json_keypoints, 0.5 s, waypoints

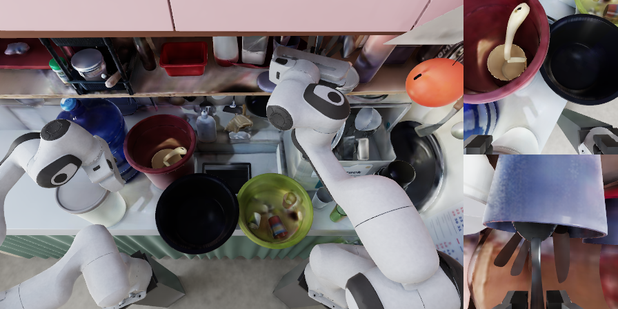R 496 -248 726, 89 -45 -7, 45 89 -8, 14. L 288 377 406, 10 -18 -98, -86 -50 0, 78. Camera -135 -12 1233, 51 0 -86, 0 -100 0
{"right": {"points": [389.6, -193.1, 734.7, 488.6, -262.7, 727.3, 503.7, -232.7, 724.6]}, "left": {"points": [276.5, 398.2, 523.2, 246.0, 352.5, 405.9, 330.5, 401.6, 405.5]}}

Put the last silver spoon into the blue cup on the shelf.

{"right": {"points": [390.1, -192.4, 736.7, 486.5, -267.1, 730.1, 506.8, -226.9, 726.4]}, "left": {"points": [276.4, 398.4, 523.4, 245.7, 352.7, 406.0, 330.5, 401.9, 405.6]}}
